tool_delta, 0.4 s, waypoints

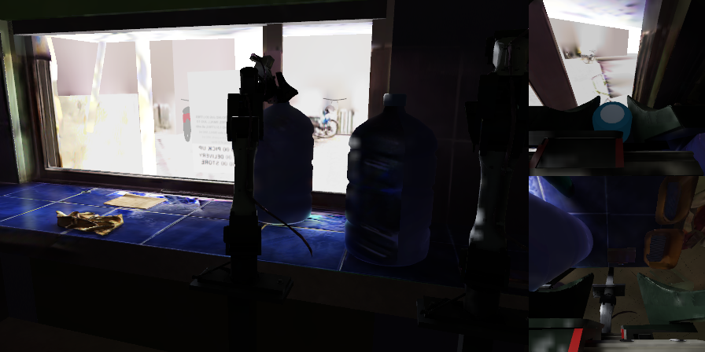R 556 148 1005, 16 87 46, 95 -1 -30, 87. L 85 27 1486, 72 -33 61, 64 -2 -77, 54. Camera 475, 0 22 98, 100 0 0

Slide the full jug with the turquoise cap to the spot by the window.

R500500500500500500501 L501486539511510502459
